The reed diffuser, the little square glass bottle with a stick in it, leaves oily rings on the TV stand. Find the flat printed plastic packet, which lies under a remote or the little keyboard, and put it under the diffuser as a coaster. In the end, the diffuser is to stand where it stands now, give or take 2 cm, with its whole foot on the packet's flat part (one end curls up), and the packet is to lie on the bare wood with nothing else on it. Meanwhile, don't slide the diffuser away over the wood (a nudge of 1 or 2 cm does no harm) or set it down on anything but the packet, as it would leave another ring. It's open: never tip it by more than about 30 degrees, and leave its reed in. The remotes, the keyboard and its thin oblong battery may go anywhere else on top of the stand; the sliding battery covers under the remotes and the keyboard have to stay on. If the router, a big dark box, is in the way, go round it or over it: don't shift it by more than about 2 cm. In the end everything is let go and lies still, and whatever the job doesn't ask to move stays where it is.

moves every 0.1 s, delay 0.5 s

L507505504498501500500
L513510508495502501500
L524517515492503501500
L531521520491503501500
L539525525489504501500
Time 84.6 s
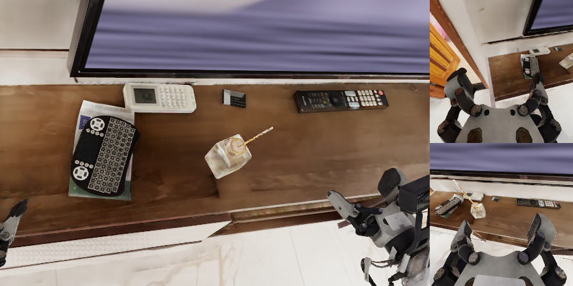C559 R620667325461526588591501540120e627649193 L479662305504527596600498496120e479637165

L543527528487505501500
L546527530487506501500
L546527530488506501500
L545528530487505502495
L545528529487505502495
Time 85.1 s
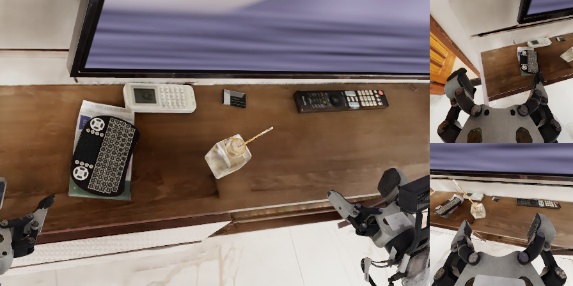C559 R620667325461526588591501540120e627649193 L489671311507541591600499492120e480644174

L541523527489505501495
L536522524490504501500
L527516518492503501500
L520511513494502501500
L510505507
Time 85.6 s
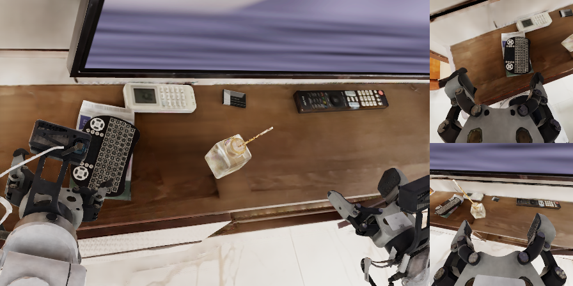C559 R620667325461526588591501540120e627649193 L510687324513563577599499484118e486655197

L504501503
hold
hold
hold
L502508506
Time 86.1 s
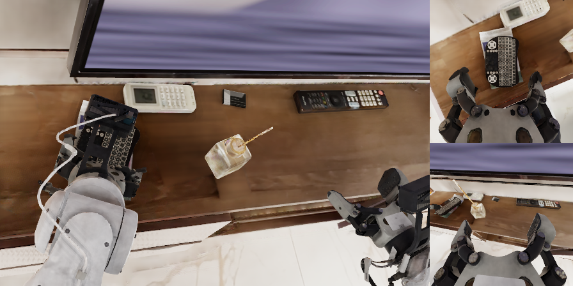C559 R620667325461526588591501540120e627649193 L523696333516574566598498478115e493658215

L504516512
L503521511
L501522508
L500521504
L499519502
L499511500500500500460
L499504500500500500460
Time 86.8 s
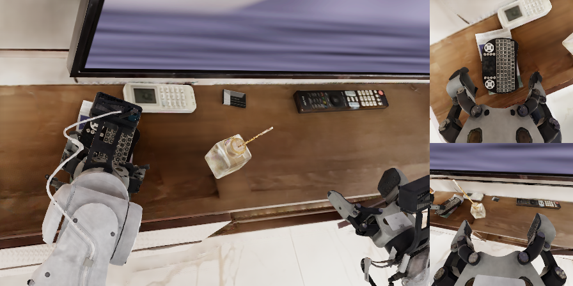C559 R620667325461526588591501540120e627649193 L525699335516574566598498478115e494658218

L499500500500500500460
L499501500500500500460
L499492500500500500460
L499482500500500500460
L500476501501500499460
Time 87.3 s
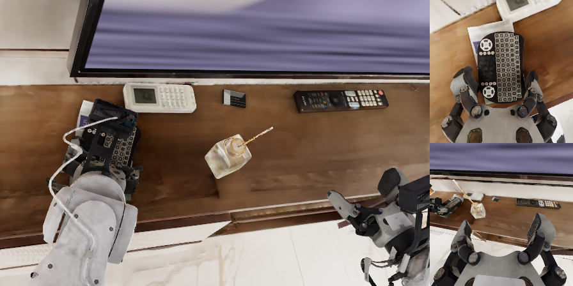C559 R620667325461526588591501540120e627649193 L525708338516574566598499478101e494658219

L500476501501500500460
L500486500500500500460
L500500500500500500460
L500500500500500500462
L500499500500500500477
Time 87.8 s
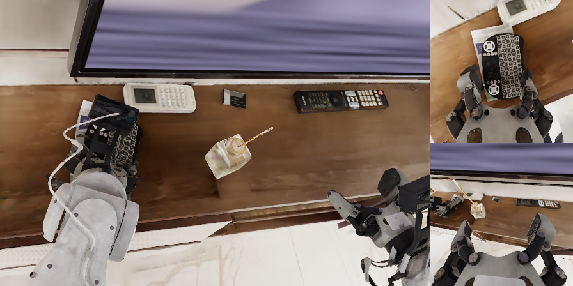C559 R620667325461526588591501540120e627649193 L525704338516574565598498478074e494658219

L500497500500500500493
hold
hold
hold
hold
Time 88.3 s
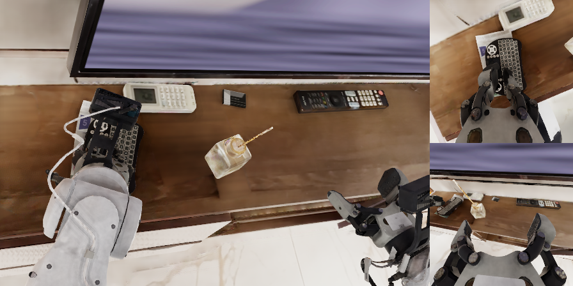C559 R620667325461526588591501540120e627649193 L525700338516574565598498478004e494658220

L502499502500499500540
L504500502500497500540
L506500502500496500540
L507501502500497499540
L507500502501497499540
L505500502500496500540
L507501501500496500540e499500505
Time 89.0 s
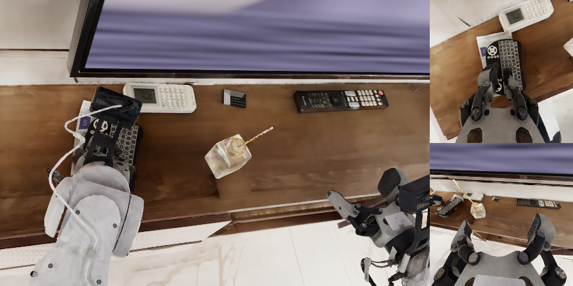C559 R620667325461526588591501540120e627649193 L525700338515574566598499479008e494658220

L507501502500497500536e497500506
L503507504500499501522
L500513505500500500509
L500516503
L499516501
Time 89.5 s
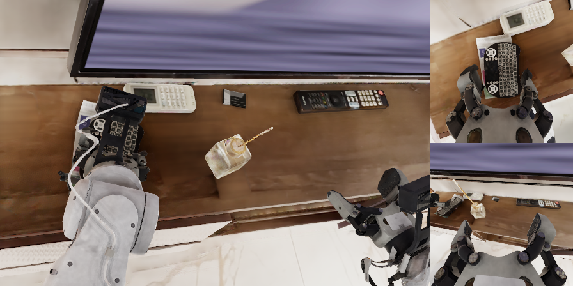C559 R620667325461526588591501540120e627649193 L527699339510574567599498487091e498657221

L499515500
L499514500e493500503
L499508500e493500503
L498503500
hold
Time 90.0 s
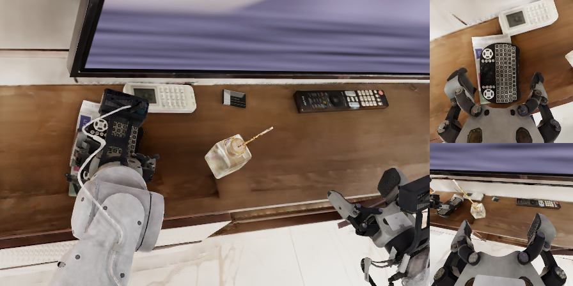C559 R620667325461526588591501540120e627649193 L529704341509573567599498488119e497657223

hold
hold
L499502499500500503500
L498502500501500505500
L499502500500500505500
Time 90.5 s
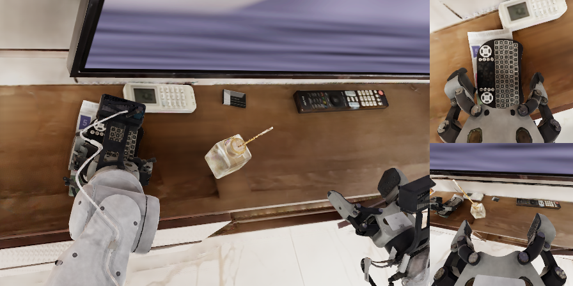C559 R620667325461526588591501540120e627649193 L528708341509573567599498488119e496657224

L498502500500500505500
L499501500500500503460
L500501500500500501460
L500500500500500500460
L500500500500500500460
L500501500500500500460
L500500500500500501460
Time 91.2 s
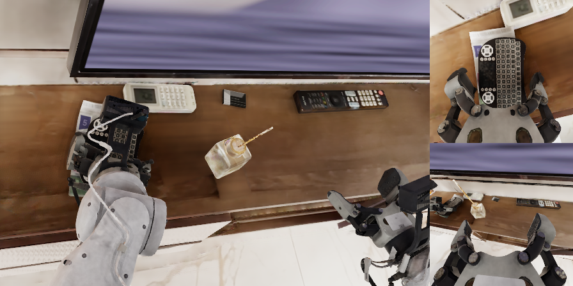C559 R620667325461526588591501540120e627649193 L527709341504574567599505488114e496657224

hold
hold
hold
hold
hold
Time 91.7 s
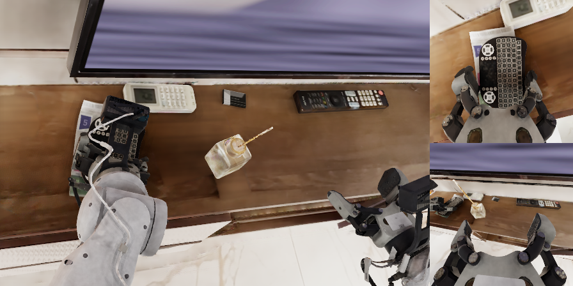C559 R620667325461526588591501540120e627649193 L527709341504574568599505488100e496657225

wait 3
L500496500
L500491500
L500485500
L500481500
L500481500
L500483499
L500490499
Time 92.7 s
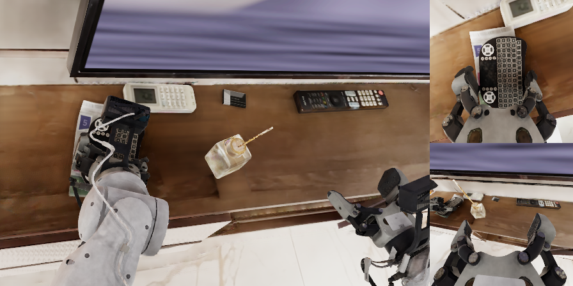C559 R620667325461526588591501540120e627649193 L527709341503574567599506488100e496657225

L500496500
hold
hold
hold
L490499499501499500490
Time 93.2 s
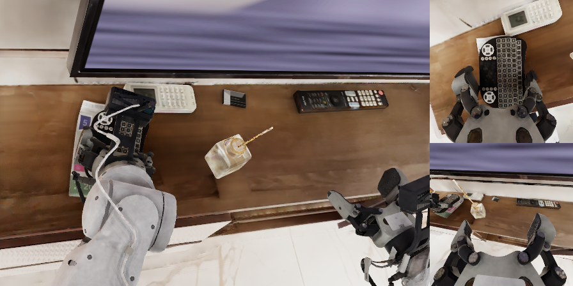C559 R620667325461526588591501540120e627649193 L528701340503574567599506489100e495657224

L481499498
L467501497500498500490
L459501497500497500490
L454501496500496500490
L454500495500496500490
L453500496501496500490
L453500496501497500490
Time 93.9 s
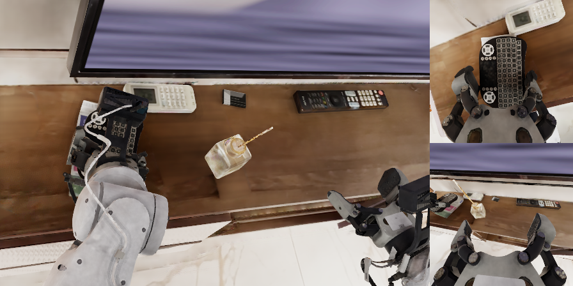C559 R620667325461526588591501540120e627649193 L523700339503574568599506489100e493657222

L460503496500497500490
L467504497500497501490
L480507498
L488510499
L494513499
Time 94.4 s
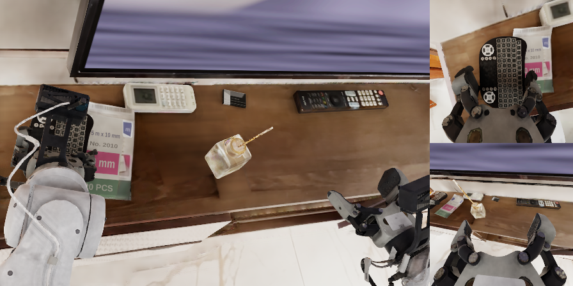C559 R620667325461526588591501540120e627649193 L502701337500574568600505494100e484658217

L495514499
L497513500
L498513500
L498507500
L499502500
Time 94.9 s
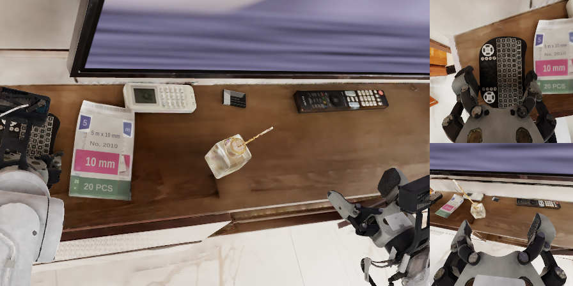C559 R620667325461526588591501540120e627649193 L491704336498573568600506497100e480657214

L500500500500500499521
L500500500500499499521
L499500501500499500518
hold
hold
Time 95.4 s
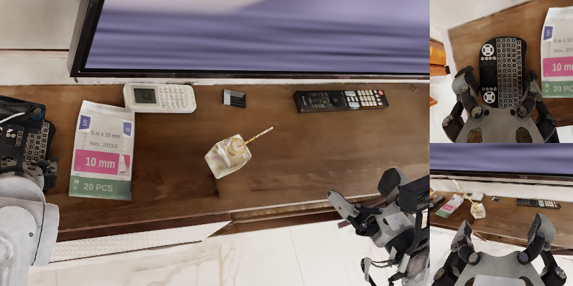C559 R620667325461526588591501540120e627649193 L490709335497574568600506497100e480657214

hold
hold
L500490500
L501480500
R492507501 L513470500499500499491
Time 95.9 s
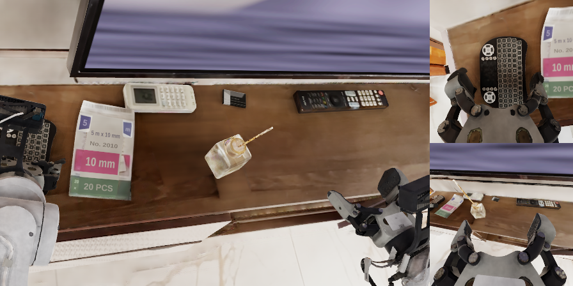C559 R620667325461526588591501540120e627649193 L490709335497574568600506497119e480657214

R484514502501498500500 L523467499498500499491
R470526504501497501490 L546479498495501498470
R462534505501496501490 L559495496492500497475
R453540506501496502487 L567503495490501497461
R451543507502496501492 L566504495490501497474
R452541506501495502489 L560503496492501497467
R457538505501495502493 L554503496492501498479
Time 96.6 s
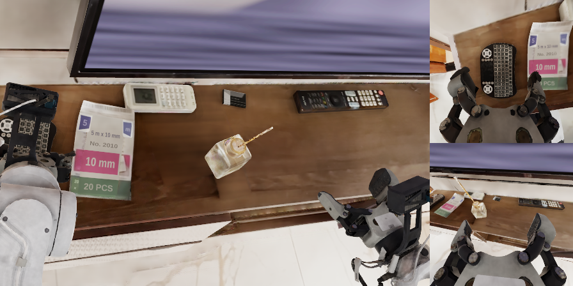C559 R618669326460525588591500541120e626649194 L494700335497576565600505498112e482658216

R468528505501497501493 L539502497494500499479
R476521503 L529500499496500499489
R488509502 L514501499498500499494e501498508
R495503501 L506500499e495500505
hold
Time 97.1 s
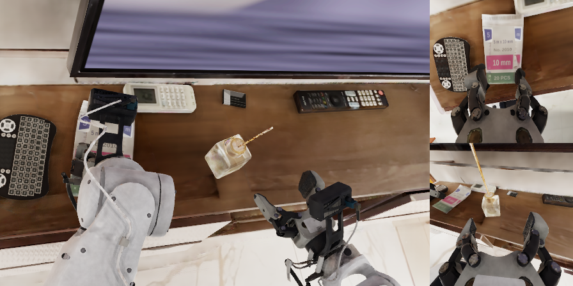C559 R594690328453522585587499548101e619654199 L526701332501586551600499499054e497656226

hold
hold
hold
R495503508
R491506515
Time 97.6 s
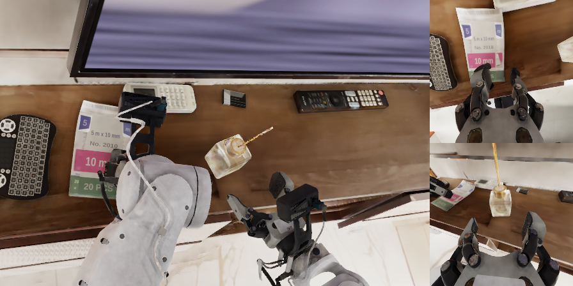C559 R587697329451521585587500550096e617656202 L535701331503589546600497499038e502655231

R487507522 L499508507500501500505
R486507524 L498515513500501500505e492498513
R486504525 L496519511500500501505e491498512
R486502525 L496519507
R488501521 L499515501
R490501517 L499511500
R495501509 L500505500
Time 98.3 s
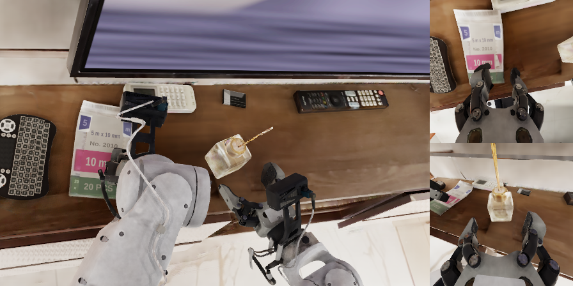C559 R583700335451521585587500550096e615658208 L536703333504588547600497498040e501655232

R498500504 L500503499e495500503
Le495500503
hold
hold
hold
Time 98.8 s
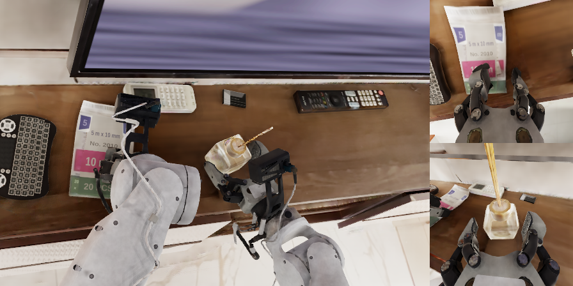C559 R577701345451521585587500550096e612661217 L535710335502588547600498498044e499654235

R500500500500499500460 L499501500500500500460
R500500500500499500460 L500501500500500500460
R500500500500500500460 L500501500500500500468
R500500500500500500460 L500501500500500500488
R500500500500500500460 L500501500500500500492e494500504
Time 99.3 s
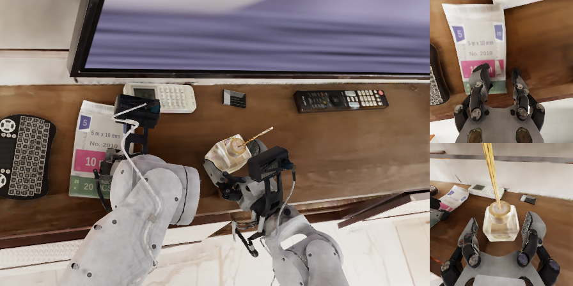C559 R577701346451521585587500550096e612661218 L535710335503588547600498498044e498654235

R500500499500500500460 L500501500499500500492e494500504
L499500500500500500492
hold
hold
hold
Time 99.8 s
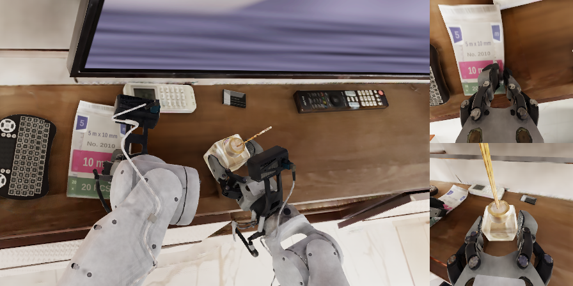C559 R577701346451521585586500550069e612661218 L535710335503588547600498499009e498654235

hold
hold
hold
R500491500 L500494499
R500483500 L500488497
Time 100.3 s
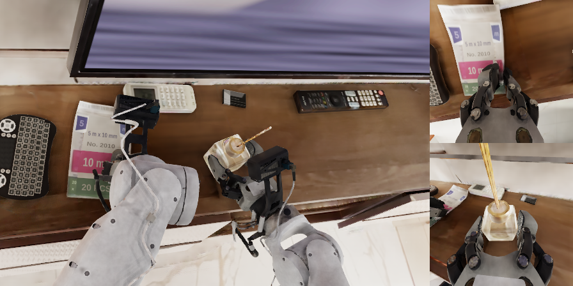C559 R577701346451521585586500550069e612661218 L535710335503588547600498498009e497654236

R500475502 L501484495
R501475502 L501484493
R501483501 L501491495
R501493501 L501497499
hold
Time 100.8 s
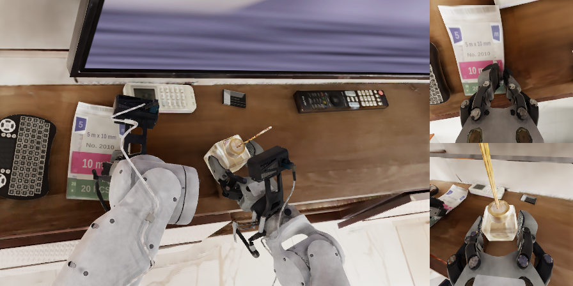C559 R577700345451522584586500551069e612661217 L534709335503589546600498499009e496654236

R500498501
R500498501
R500498501
hold
hold
